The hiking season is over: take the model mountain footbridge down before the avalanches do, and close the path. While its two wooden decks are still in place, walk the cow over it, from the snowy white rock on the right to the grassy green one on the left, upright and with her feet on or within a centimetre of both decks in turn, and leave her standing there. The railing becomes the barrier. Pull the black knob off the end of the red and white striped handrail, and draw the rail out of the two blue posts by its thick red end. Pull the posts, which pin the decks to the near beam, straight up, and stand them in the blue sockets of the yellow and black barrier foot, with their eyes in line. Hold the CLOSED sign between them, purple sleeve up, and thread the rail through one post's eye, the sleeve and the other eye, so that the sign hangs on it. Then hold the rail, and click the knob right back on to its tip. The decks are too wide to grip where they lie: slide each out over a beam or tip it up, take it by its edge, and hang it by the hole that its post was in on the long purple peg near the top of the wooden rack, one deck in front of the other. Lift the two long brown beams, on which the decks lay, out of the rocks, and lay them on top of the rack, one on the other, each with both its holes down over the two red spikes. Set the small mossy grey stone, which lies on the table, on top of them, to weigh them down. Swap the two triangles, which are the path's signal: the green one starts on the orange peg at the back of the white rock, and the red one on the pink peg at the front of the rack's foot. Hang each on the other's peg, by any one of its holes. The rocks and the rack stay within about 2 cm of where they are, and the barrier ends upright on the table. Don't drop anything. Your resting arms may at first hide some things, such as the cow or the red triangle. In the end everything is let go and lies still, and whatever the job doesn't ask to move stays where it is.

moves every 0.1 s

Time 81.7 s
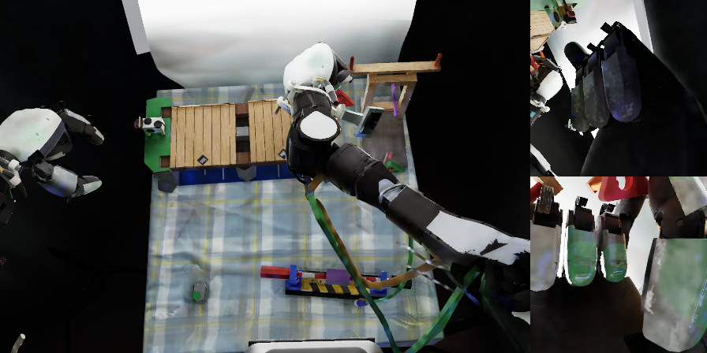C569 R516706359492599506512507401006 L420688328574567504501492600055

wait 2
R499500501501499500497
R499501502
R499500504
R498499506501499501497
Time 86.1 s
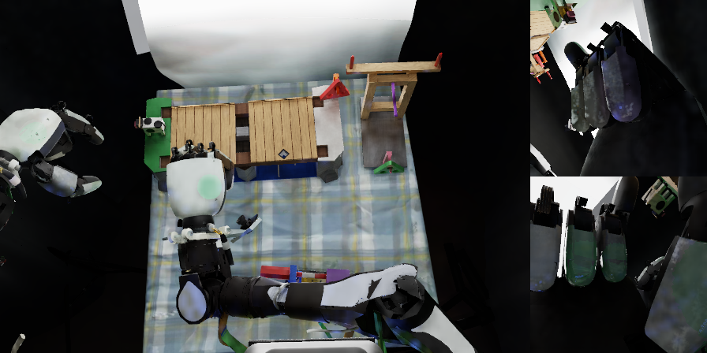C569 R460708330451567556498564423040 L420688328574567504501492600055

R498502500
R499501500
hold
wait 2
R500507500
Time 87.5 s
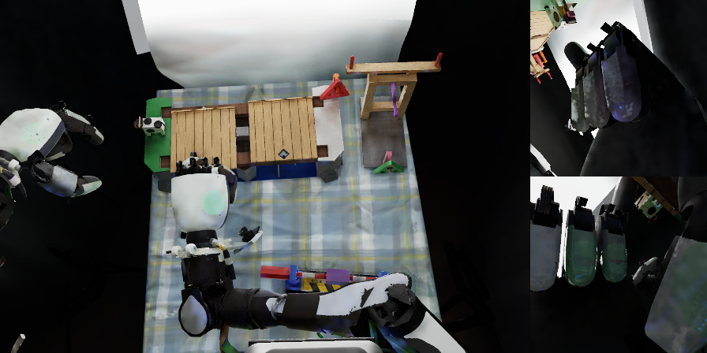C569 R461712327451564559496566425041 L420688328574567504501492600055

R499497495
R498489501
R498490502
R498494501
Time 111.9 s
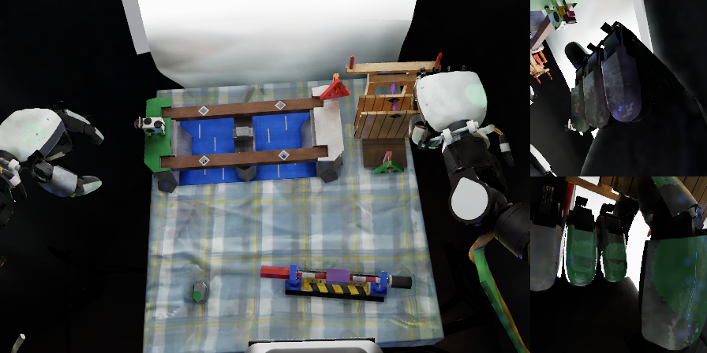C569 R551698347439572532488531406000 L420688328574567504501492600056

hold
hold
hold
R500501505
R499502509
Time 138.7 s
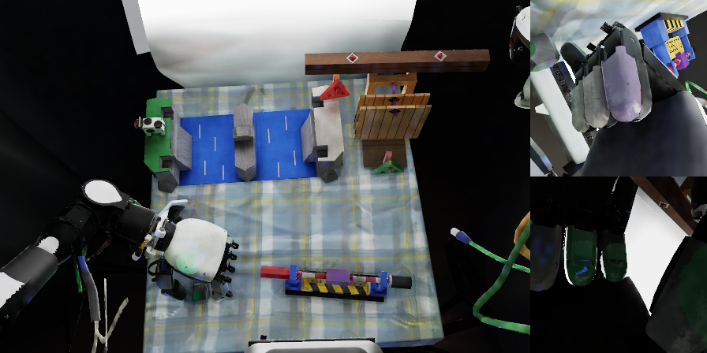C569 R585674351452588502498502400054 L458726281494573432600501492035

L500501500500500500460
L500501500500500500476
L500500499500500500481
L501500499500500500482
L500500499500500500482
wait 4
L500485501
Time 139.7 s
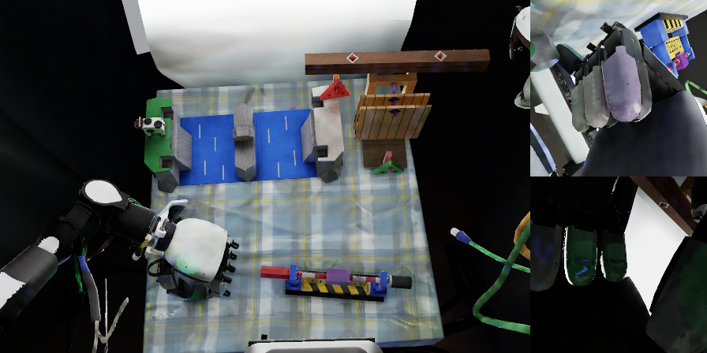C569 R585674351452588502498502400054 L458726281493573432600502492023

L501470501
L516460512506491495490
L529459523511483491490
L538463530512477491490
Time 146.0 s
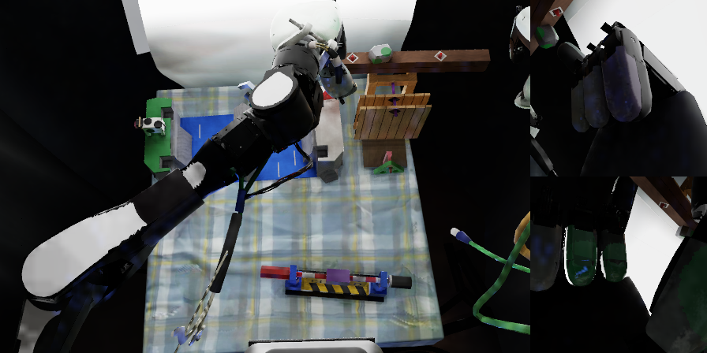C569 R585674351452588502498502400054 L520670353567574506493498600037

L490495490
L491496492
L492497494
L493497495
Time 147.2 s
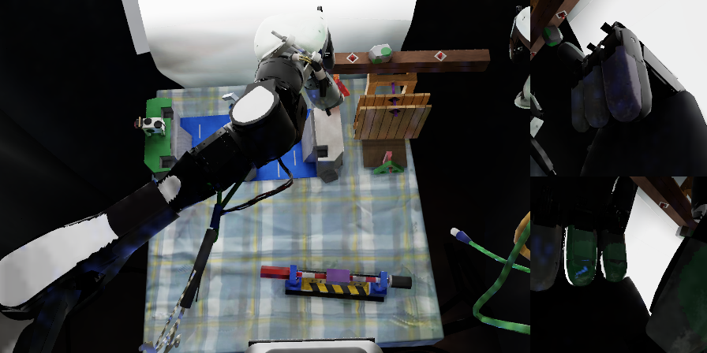C569 R585674351452588502498502400055 L515667348567574506494498600037

hold
hold
hold
hold
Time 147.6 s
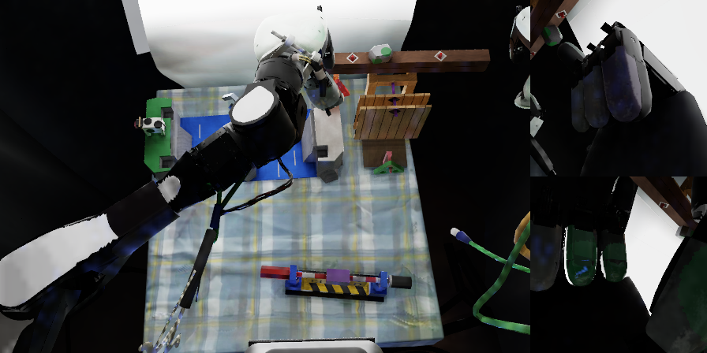C569 R585674351452588502498502400055 L515667348567574506493498600037

hold
hold
hold
hold
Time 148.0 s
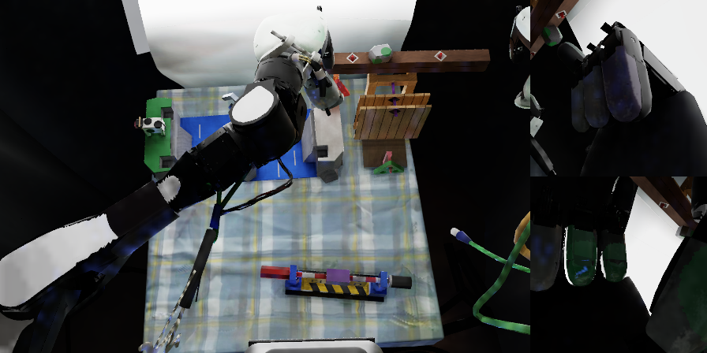C569 R585674351452588502498502400055 L515667348567574506493498600037

done
